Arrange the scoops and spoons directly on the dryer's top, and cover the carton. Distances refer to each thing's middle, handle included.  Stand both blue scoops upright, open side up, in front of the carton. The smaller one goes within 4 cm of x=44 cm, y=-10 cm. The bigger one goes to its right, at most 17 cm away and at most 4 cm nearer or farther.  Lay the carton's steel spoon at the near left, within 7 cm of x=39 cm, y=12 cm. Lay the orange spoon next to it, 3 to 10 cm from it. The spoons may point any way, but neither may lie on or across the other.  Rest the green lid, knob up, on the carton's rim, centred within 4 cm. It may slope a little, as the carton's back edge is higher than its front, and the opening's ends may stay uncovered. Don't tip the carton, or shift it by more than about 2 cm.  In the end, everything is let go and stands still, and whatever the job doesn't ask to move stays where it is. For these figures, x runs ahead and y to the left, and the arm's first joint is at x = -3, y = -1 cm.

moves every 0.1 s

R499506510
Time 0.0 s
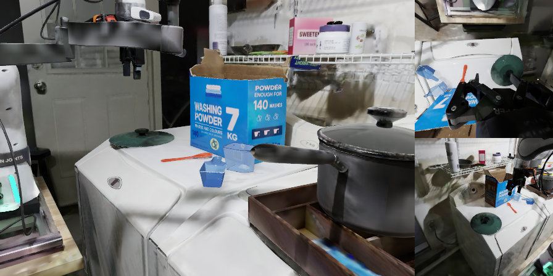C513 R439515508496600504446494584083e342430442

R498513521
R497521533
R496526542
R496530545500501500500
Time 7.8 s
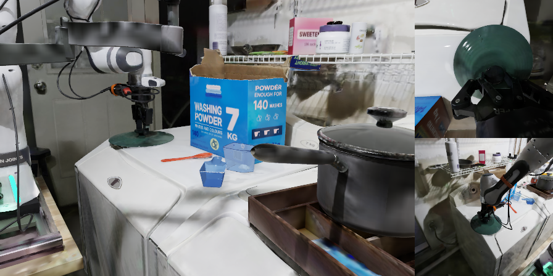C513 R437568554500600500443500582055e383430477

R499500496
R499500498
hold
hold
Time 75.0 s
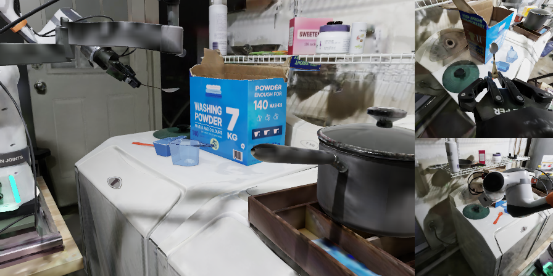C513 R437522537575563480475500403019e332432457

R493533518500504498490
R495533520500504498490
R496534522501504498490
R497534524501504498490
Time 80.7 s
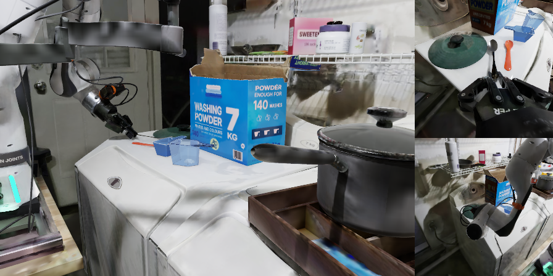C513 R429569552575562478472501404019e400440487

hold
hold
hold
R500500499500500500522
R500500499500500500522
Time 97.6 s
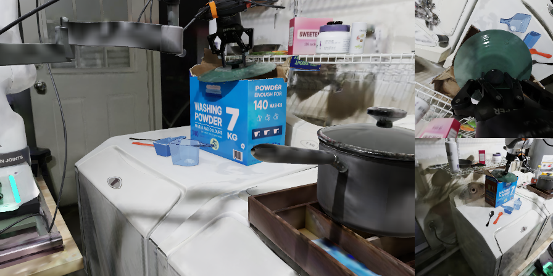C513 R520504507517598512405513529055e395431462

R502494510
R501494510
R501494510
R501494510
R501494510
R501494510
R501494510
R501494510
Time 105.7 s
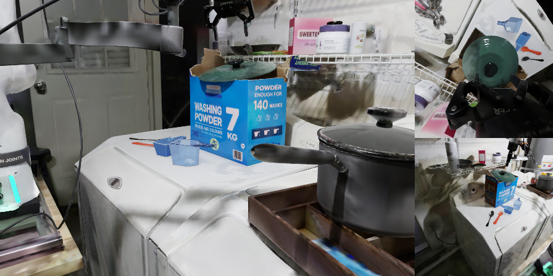C513 R518486508517598514405513527083e392430462

hold
hold
hold
hold
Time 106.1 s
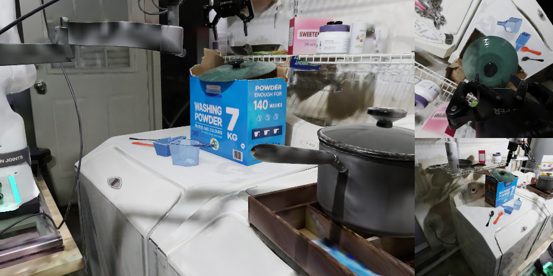C513 R518485507517598514405513527083e392430462

hold
hold
hold
hold
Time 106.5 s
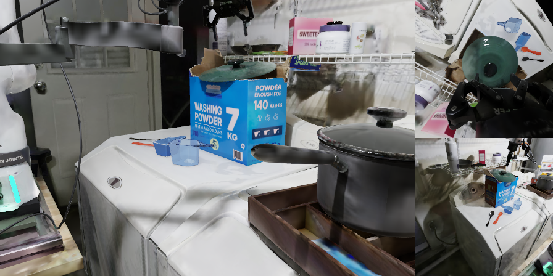C513 R517486507517598514405513527083e392430462

hold
hold
hold
hold
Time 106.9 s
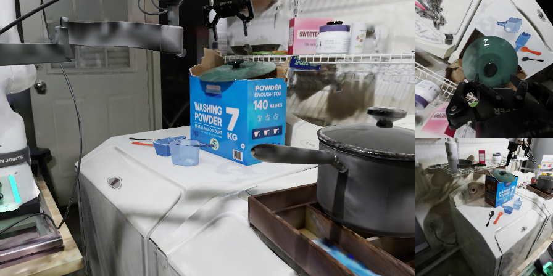C513 R517486507517598514405513527083e392430462

done
